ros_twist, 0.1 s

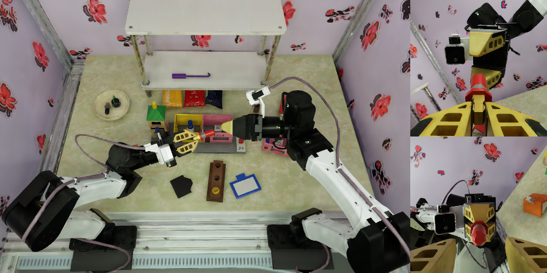R 220 -65 318, 9 99 -10, 56 -13 -82, 40. L 200 19 291, 20 -94 29, -80 -33 -50, 10. Camera -166 -4 952, 49 -1 -87, -1 -100 0

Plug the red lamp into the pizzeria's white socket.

right_twist: {linear: {x: -0.006, y: 0.012, z: -0.002}, angular: {x: 0.00, y: 0.00, z: 0.00}}
right_gripper: {position: 0.040}
left_twist: {linear: {x: 0.000, y: 0.000, z: 0.000}, angular: {x: 0.00, y: 0.00, z: 0.00}}
left_gripper: {position: 0.000}
